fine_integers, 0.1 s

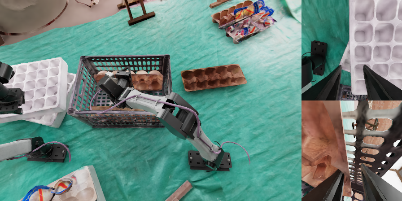R 402 13 153, 95 -11 -29, 29 1 96, 35. L 174 476 183, -6 26 -96, 97 23 0, 47. Camera -20 -138 788, 38 4 -92, 5 -100 -2
40171,1312,15338,14475,13499,9488,3489,17393,47552,18331,-18100,-22903,-2444,4688

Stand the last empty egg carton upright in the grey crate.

39489,1412,15412,14714,13803,9238,3610,17392,47554,18331,-18098,-22900,-2447,4578
